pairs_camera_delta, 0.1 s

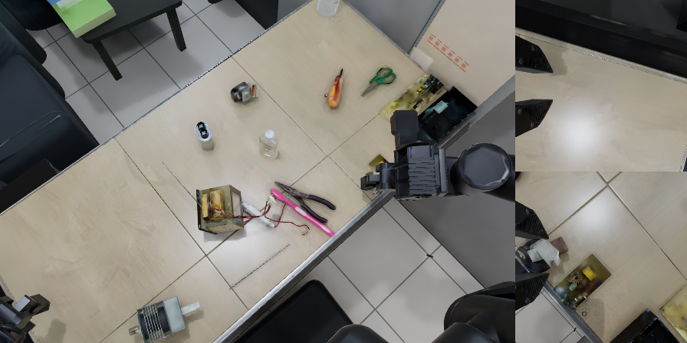R 290 33 900, 1 16 99, 100 2 -1, 41. L -435 279 720, -15 22 96, 58 -77 26, 32. Camera 904, 0 -33 -95

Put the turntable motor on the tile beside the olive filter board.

R: position x=-1 y=+2 z=+9 rotation rx=+0.2 ry=+0.0 rz=-0.1 grip=-41 | L: position x=+0 y=+0 z=+0 rotation rx=+0.0 ry=+0.0 rz=+0.1 grip=-1
